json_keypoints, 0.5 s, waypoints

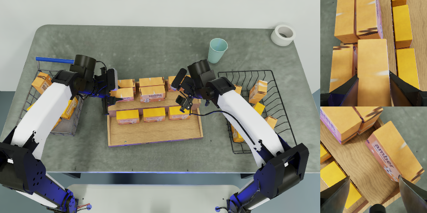R 397 -115 168, 44 23 -87, 81 -51 27, 61. L 378 130 168, 25 -56 -79, -97 -11 -22, 33. Camera -10 1 883, 43 -2 -90, 0 -100 3
{"right": {"points": [343.8, -142.7, 271.8, 363.7, -94.1, 156.6, 429.5, -135.7, 178.8]}, "left": {"points": [348.4, 197.1, 263.9, 352.1, 127.6, 162.6, 403.5, 133.4, 174.4]}}

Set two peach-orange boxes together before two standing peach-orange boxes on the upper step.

{"right": {"points": [341.0, -278.5, 258.0, 391.3, -231.8, 151.4, 423.0, -306.0, 165.4]}, "left": {"points": [348.7, 197.0, 263.8, 359.3, 128.5, 164.0, 397.2, 132.8, 172.7]}}
